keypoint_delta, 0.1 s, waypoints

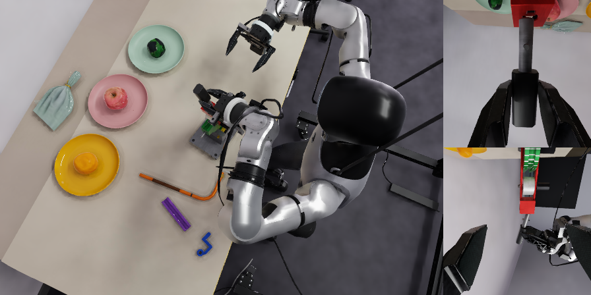R 54 756 477, -56 22 -80, 82 2 -57, 80. L -35 672 327, -67 46 58, -56 18 -81, 24. Camera 972, 0 96 30, 100 0 0

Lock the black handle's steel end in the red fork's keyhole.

R499501501498499500506496497 L500506499512494518485503480
